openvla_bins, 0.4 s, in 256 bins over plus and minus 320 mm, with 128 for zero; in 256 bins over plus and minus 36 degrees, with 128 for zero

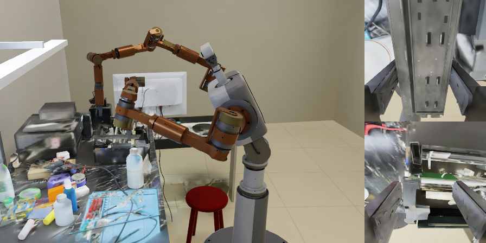R -439 -51 1771, -5 92 39, -21 -39 90, 44. L -265 77 1675, 0 94 33, -2 -33 94, 39. Base. Camera 854, 0 -94 -34

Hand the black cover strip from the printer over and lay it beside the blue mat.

126 101 181 141 88 115 133 128 128 128 128 128 128 99 128 128 128
